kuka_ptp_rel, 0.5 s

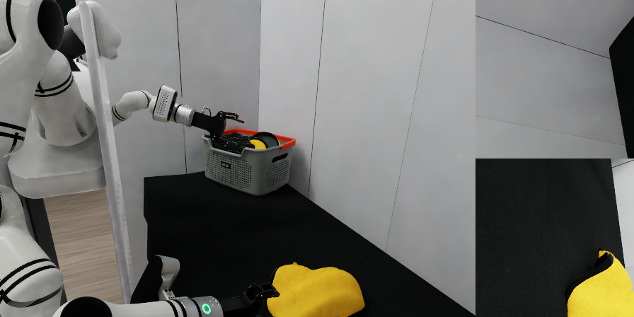R joints -16 114 -61 -61 98 63 -187, 319 -360 53, 82 32 -47, 49 0 87, 56. L joints -4 -115 117 127 162 41 -108, 399 -2 304, 75 -61 -24, -35 -5 -94, 61. Camera 131 -707 460, 34 89 -30, 93 -36 0

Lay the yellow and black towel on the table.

R: PTP_REL {A1 -11.44, A2 -5.15, A3 -3.25, A4 -17.98, A5 3.46, A6 2.14, A7 12.46}
R: GRIP(56.1)
L: GRIP(62.0)
